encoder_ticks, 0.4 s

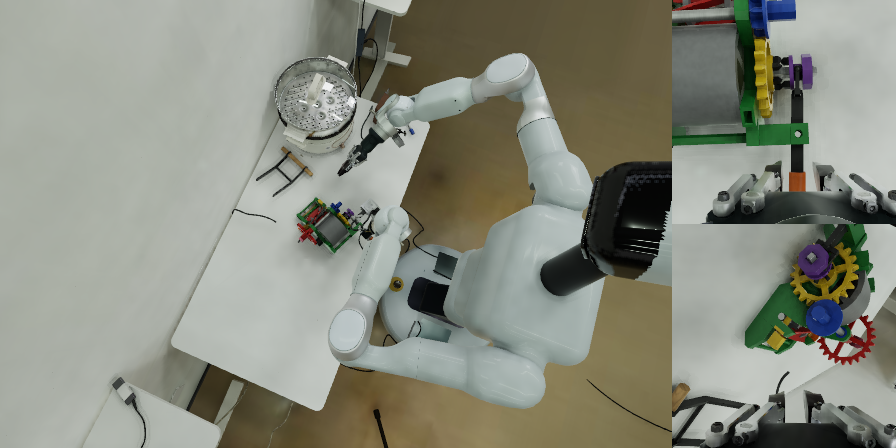R joints 13 29 -86 73 -68 13 41, 554 -229 147, 42 79 -45, -36 60 71, 18. L joints -15 -79 78 -97 -142 20 -68, 392 -80 76, 20 -7 -98, -45 -89 -3, 27. Camera 390 213 1336, 9 -21 -97, -93 -37 0
2200,2373,1074,2879,1277,2196,2513,18,1881,1154,2930,949,430,2281,1278,27

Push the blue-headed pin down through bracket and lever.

2102,2311,1092,2913,1424,2102,2572,18,1880,1154,2931,949,429,2280,1279,28
